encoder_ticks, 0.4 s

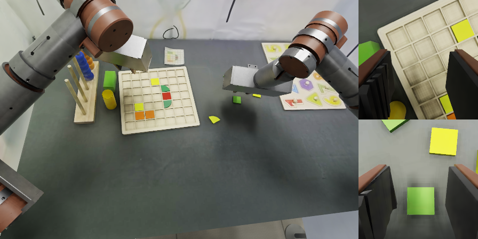R joints -43 91 52 -72 5 95 57, 565 -101 54, 45 -9 -89, -19 -98 0, 30. L joints -128 -82 128 -92 -19 97 -33, 604 227 110, 35 -12 -93, -34 -94 0, 32. Camera 205 163 564, 46 -12 -88, -8 -99 9
1559,3078,2639,1225,2107,3128,2700,30,594,1114,3502,996,1829,3155,1677,32

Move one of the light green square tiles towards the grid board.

1541,3076,2630,1235,2099,3097,2707,31,594,1114,3502,996,1829,3155,1677,31
